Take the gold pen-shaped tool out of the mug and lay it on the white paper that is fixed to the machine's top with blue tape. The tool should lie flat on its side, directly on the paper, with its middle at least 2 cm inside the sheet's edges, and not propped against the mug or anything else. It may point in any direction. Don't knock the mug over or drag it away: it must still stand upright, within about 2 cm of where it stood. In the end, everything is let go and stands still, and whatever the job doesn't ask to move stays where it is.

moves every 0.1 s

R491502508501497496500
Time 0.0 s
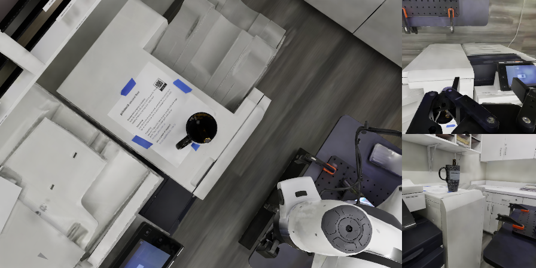C584 R538739226486599492442485420088e661684193

R482504517502495492500
R472506527503492487500
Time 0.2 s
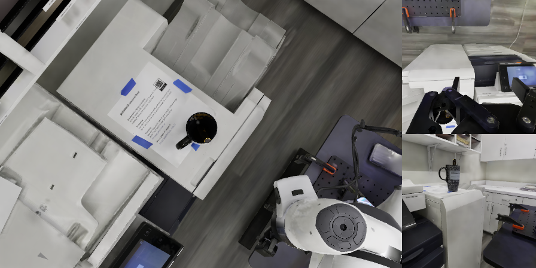C584 R537740228489599493444487418088e658682194

R463507534504490483500
R462507533503490484500
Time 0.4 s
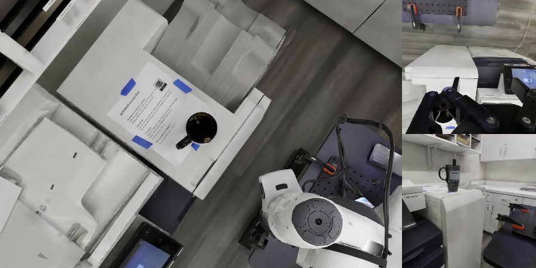C584 R532741232495600495446493416088e650677197

R461509534503490482500
R462509535503489482500
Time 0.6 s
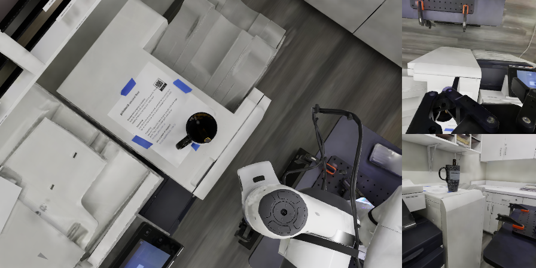C584 R527743236503600496450498413088e640672202

R466507533503490482500
R466508533503490482500
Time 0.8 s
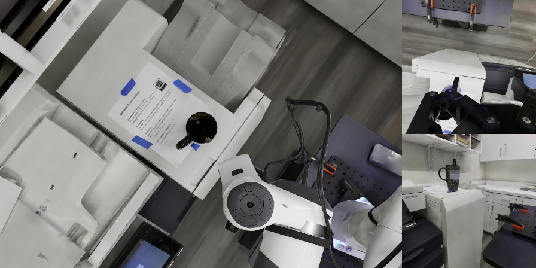C584 R523745241511599498454504411088e630668206

R466509535503490482500
R468509533503490483500
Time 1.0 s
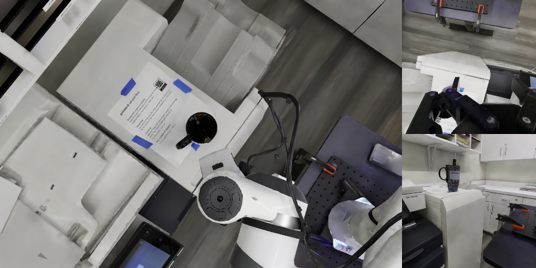C584 R518747245518598501459509409088e621667211

R468511534502490482500
R468512535502490482500
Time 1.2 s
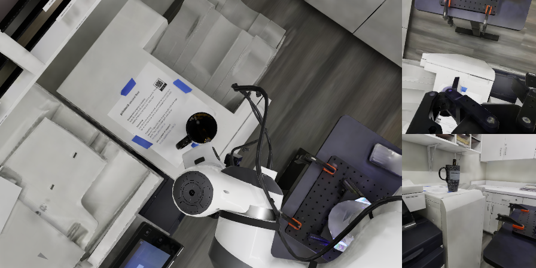C584 R514750249526596504464513408088e611666215

R469512534503490483500
R468514535503490483500
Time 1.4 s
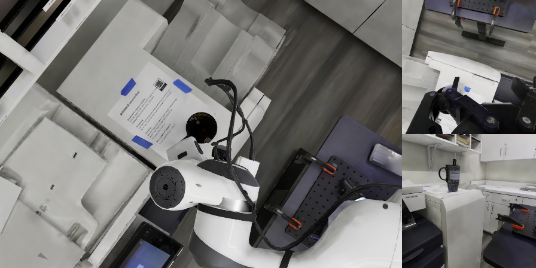C584 R511752253532595506468516407088e604667219

R468516536503490483500
R469515534502491483500
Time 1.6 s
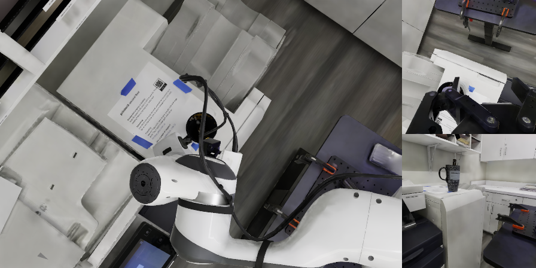C584 R507756259540591510476521405088e593670225

R469517535502491483500
R470518533502491484500
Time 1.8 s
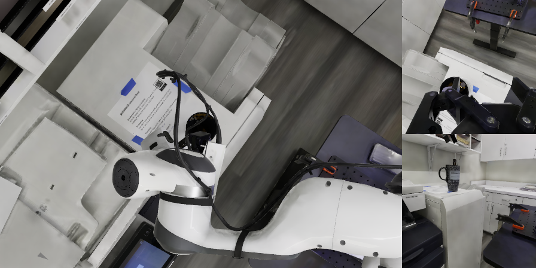C584 R503759264546588513482524405088e585673229

R472516530503491485500
R476512523502493488500
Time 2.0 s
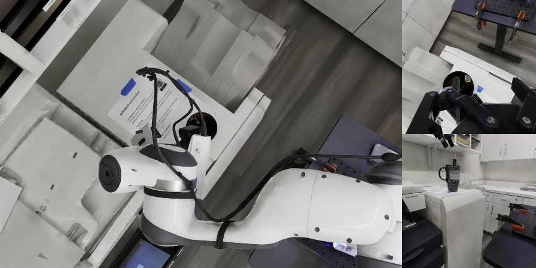C584 R500762268551585516486526404088e579676232

R479508519502494490500
R483505517502495492500
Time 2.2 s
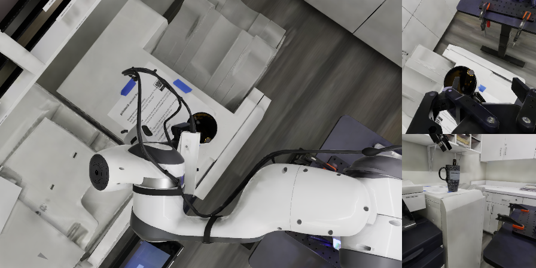C584 R497765270554582518490527404088e573680234

R486502515502496493500
R489501513502496493500
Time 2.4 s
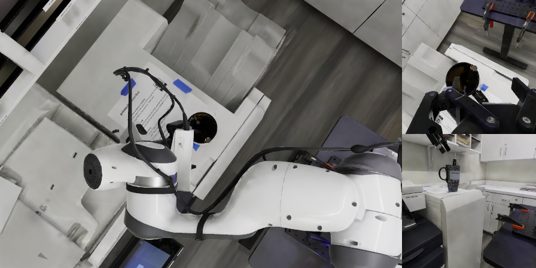C584 R495767272557580520494528404088e569683236

R491499512502497494500
R492499511502497495500
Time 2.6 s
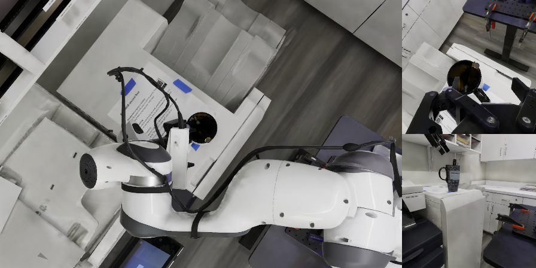C584 R494768274558579521495529404088e567685237

R493499510502497495500
R494499510502497495500
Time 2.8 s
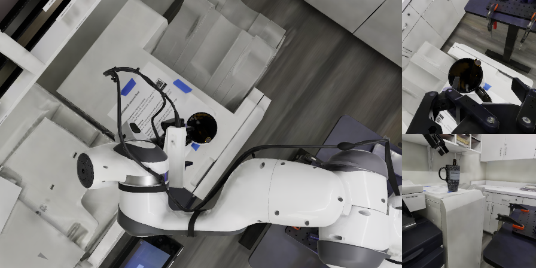C584 R493769275559578522497529404088e565687237

R495498510502498495500
R496497508501498496500
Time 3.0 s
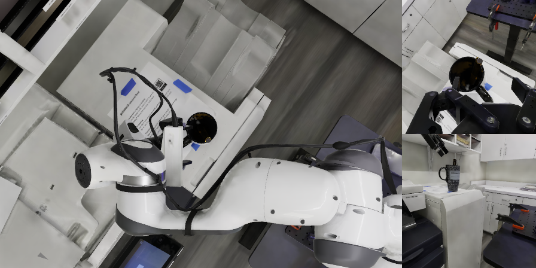C584 R492769275560577522498529404088e564688238

R497495507501499497500
R499494505
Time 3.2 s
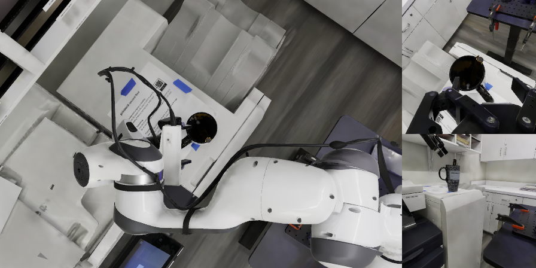C584 R492770276561576522498529404088e563689238

R500493505
R500493504
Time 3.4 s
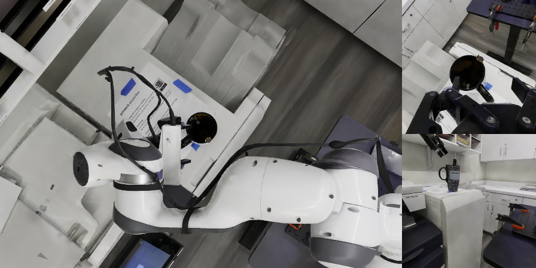C584 R492770276561576522498529404088e563689238

R501493504
R500494503
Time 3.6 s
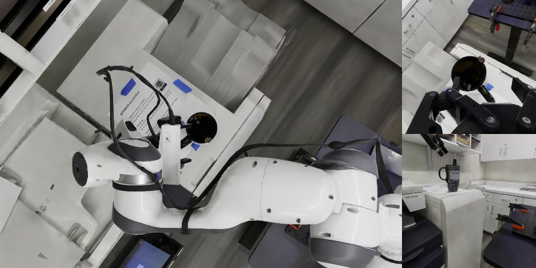C584 R492769276561576523499530405088e562689238

R500497502
hold
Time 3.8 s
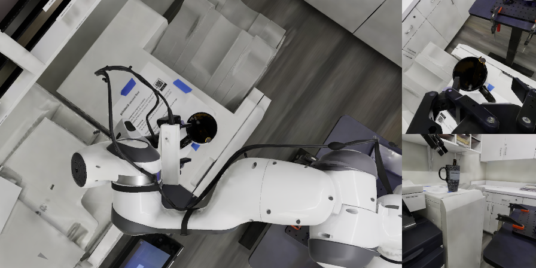C584 R492768277562575524500530405088e562689238

hold
hold
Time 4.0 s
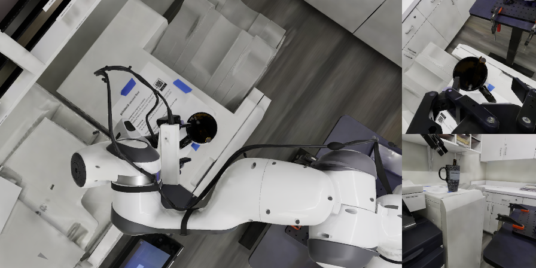C584 R492768277562575524500530405088e562690238

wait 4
R510501501
R519503502
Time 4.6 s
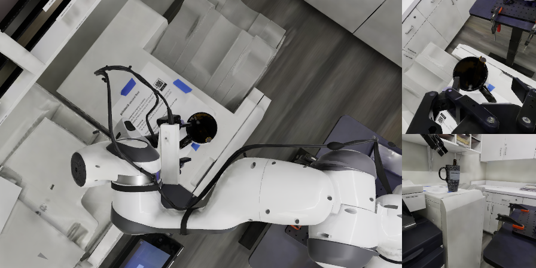C584 R492768277562575524500530405088e562690238

R527507503500499501500
R533510503
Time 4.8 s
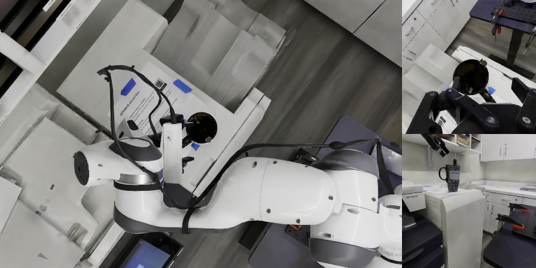C584 R495769278563574524500530405088e563688238

R532512503499499503500
R530514502499499503500
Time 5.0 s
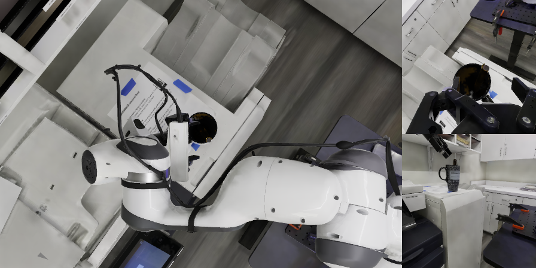C584 R498771279563574524500530405088e566686238

R525514501499499503500
R521514500499499503500
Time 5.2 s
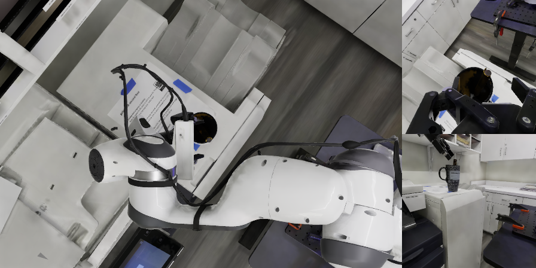C584 R501772280563574524501530405088e567685238

R516512498499499503500
R513510498499500503500
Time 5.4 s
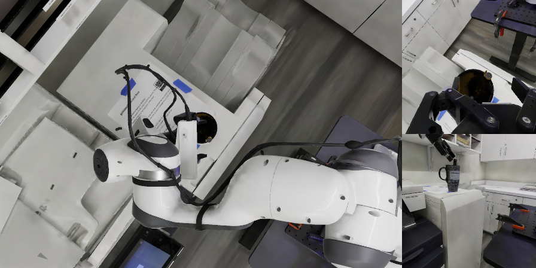C584 R502774280563574524501530405088e568684237

R510506497499500504500
R508504497499500504500
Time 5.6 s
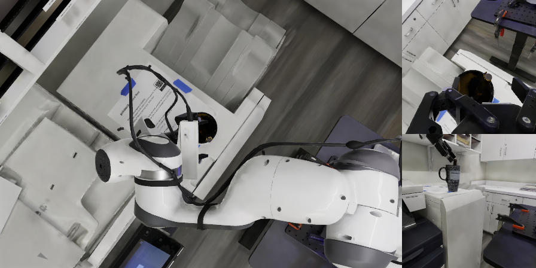C584 R503775280563574524501530405088e569684237

R507502497499500504500
R506502497499500504500
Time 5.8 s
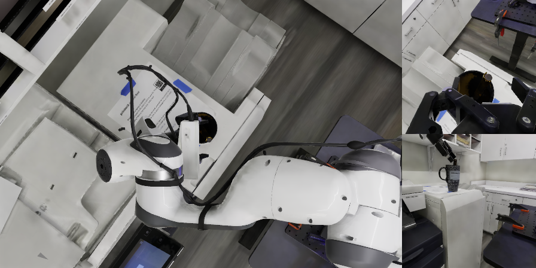C584 R503775280563574525502530405088e569683237

R505502497499500503460
R505503497499501503460
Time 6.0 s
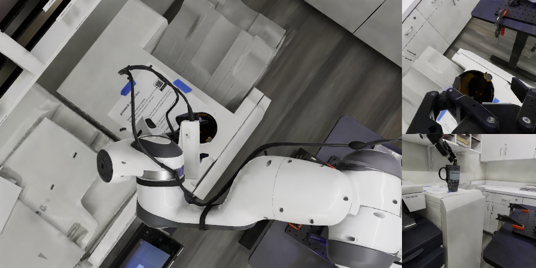C584 R503775280562575525502530405081e570683237

R506503497499501502460
R505502496499501502460
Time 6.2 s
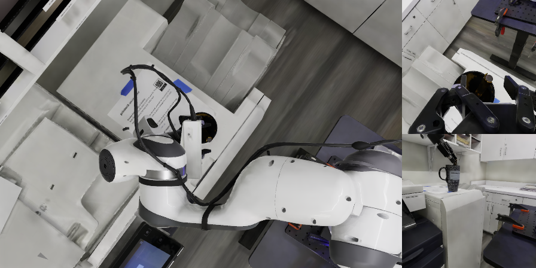C584 R504775280561575525501530405062e571682237

R503502496499501501460
R501501496500501501460
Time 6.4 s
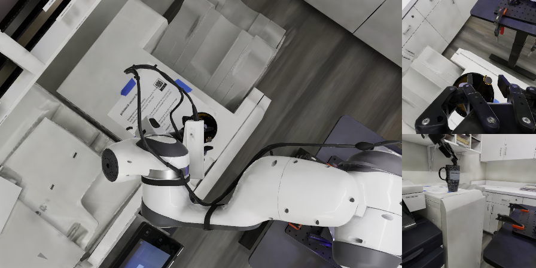C584 R505775280561576524501530405048e572682237

R500501497500501500460
R499501498500501500461
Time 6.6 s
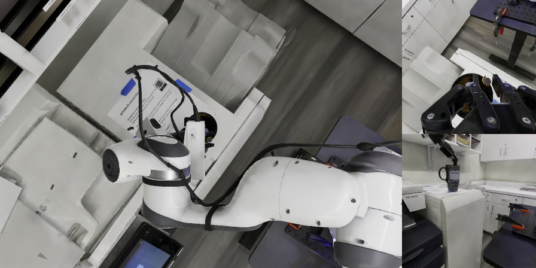C584 R505775279560576524501530404030e572681236

R498501499500501500471
R498501500500500500480
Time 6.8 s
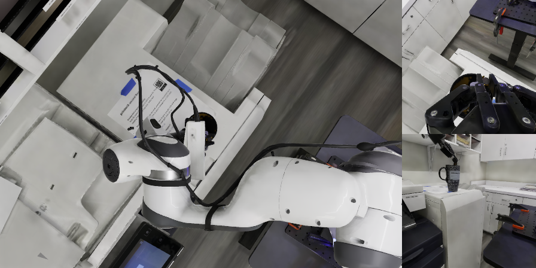C584 R505775279560576524500529404017e572681236

R498501500500500500483
R498501500500500500484
R498501500500500500484
R498501500
R498501500
R498501500
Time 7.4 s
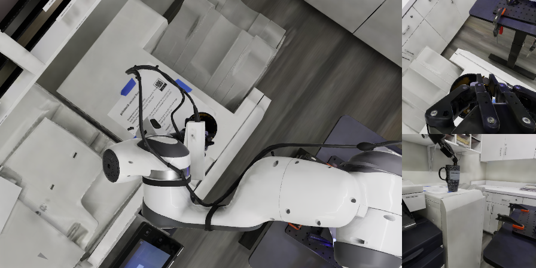C584 R505775279560576524500530405017e572681236

R498501500
R498494499
R499487499
R500470497
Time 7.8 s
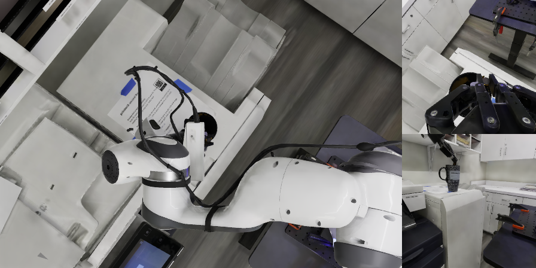C584 R504774279560576524500530405017e572681236

R503454497
R506434495
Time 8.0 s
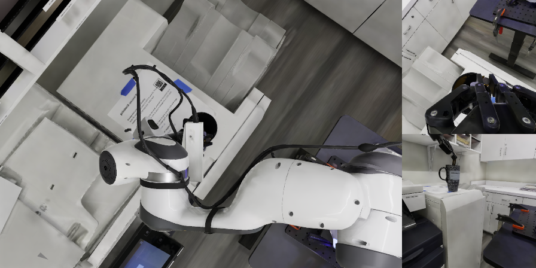C584 R504772278560576524500530405017e573681236

R508421493
R508414491
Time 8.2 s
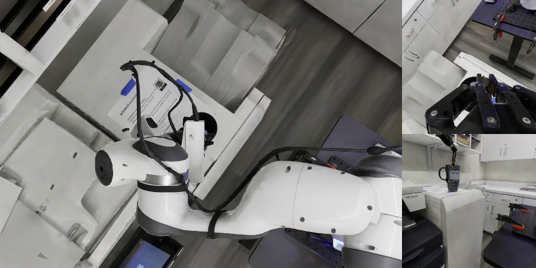C584 R504762278560576524500530405017e575679235

R509413490
R508420490
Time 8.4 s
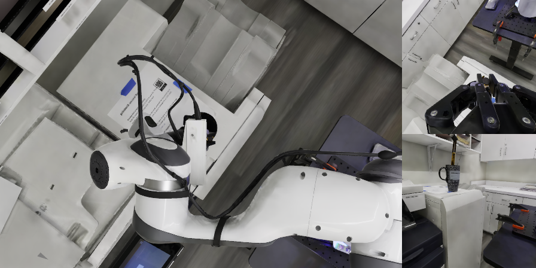C584 R505749277559577524500531405017e577677233

R507428490
R505452494
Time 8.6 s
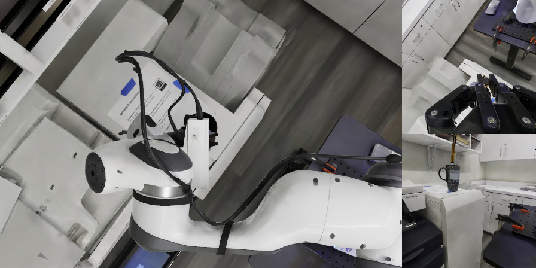C584 R506738275559577524500531405017e578676232

R504472497
R503488499
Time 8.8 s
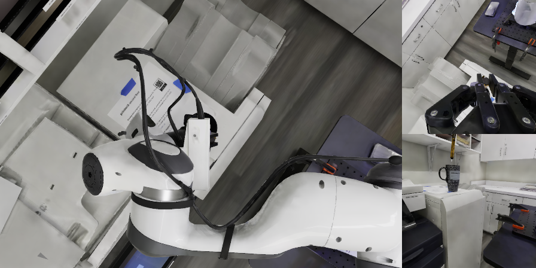C584 R506733274558577524499530405017e579676231

R504494500499500497490
R504496500499500497490
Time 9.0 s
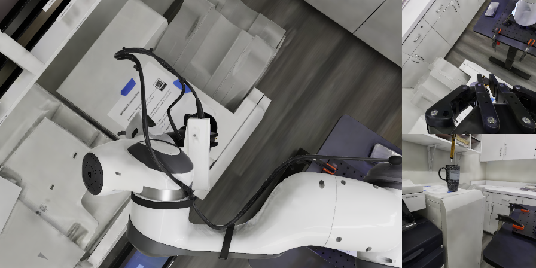C584 R506733274559577524499530405017e578676231

R504495500499500497490
R502495500
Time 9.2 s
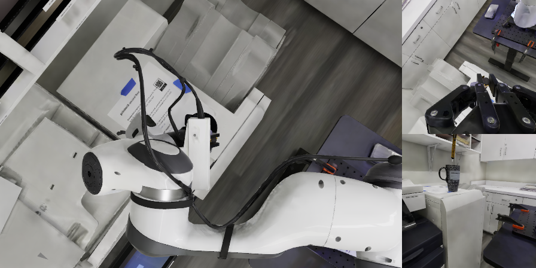C584 R507732274560577524500530404017e578676231

R501496501
R500498502
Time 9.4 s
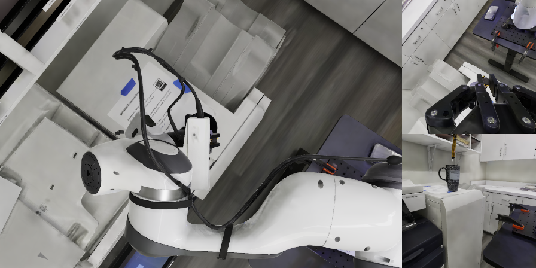C584 R507732274560576523500529404017e578677231

R500499502
hold
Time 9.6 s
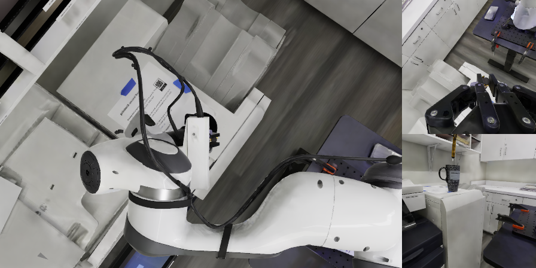C584 R507732274561576523500529404017e578677231

hold
hold
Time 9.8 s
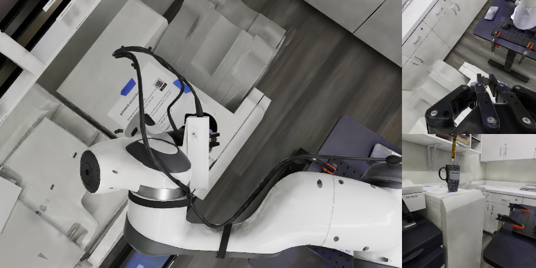C584 R507732274561576523500529404017e577677231

hold
R494498510499497506490
R487496520496495511490
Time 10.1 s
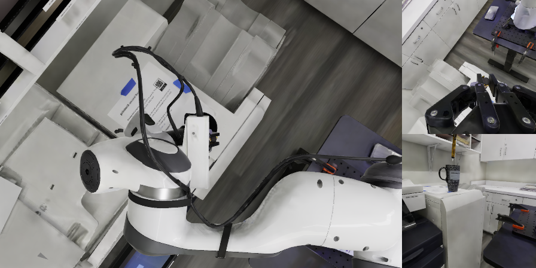C584 R506732274560576523500529404017e577677231

R481496530494493518490
R479496536492492523490
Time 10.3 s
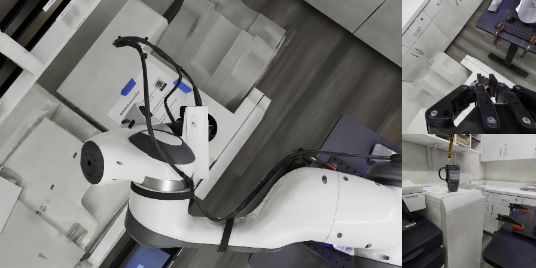C584 R502731280552582524502526404017e579676232

R479499537490491526490
R481501535490491526490
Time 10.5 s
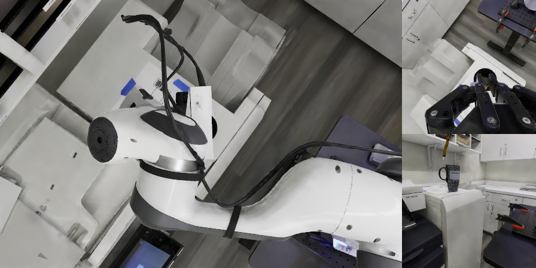C584 R499730285544587522503523403017e581676233

R485507532490490526490
R486512529490490526490
